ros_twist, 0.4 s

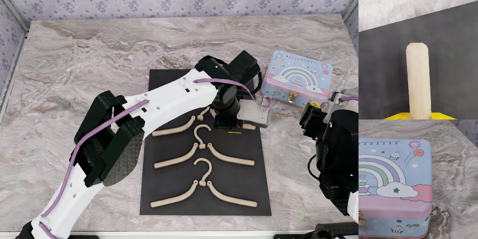R 307 -349 124, 85 -34 -40, -36 -93 2, 53. L 313 -147 40, -4 -41 -91, -97 24 -6, 11. Camera 1 -1 704, 44 2 -90, 0 -100 -2

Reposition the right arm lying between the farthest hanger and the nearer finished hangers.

right_twist: {linear: {x: 0.000, y: 0.000, z: 0.000}, angular: {x: 0.00, y: 0.00, z: 0.00}}
right_gripper: {position: 0.053}
left_twist: {linear: {x: 0.001, y: 0.000, z: 0.000}, angular: {x: -0.01, y: -0.01, z: 0.01}}
left_gripper: {position: 0.000}
